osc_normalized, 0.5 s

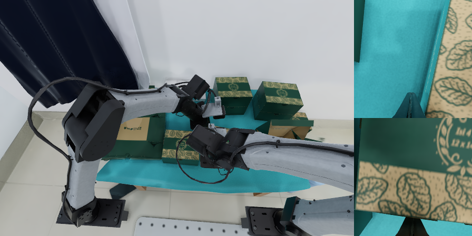R 185 -98 52, 31 -2 -95, -2 -100 2, 0. L 330 -88 52, 8 -57 -82, -100 -8 -4, 0. Camera -22 6 623, 55 5 -83, 5 -100 -3

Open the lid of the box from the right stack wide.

[-0.016, -0.085, 0.005, -0.004, 0.004, 0.085, 1.00, -0.011, -0.046, -0.008, -0.004, -0.002, 0.085, 1.00]
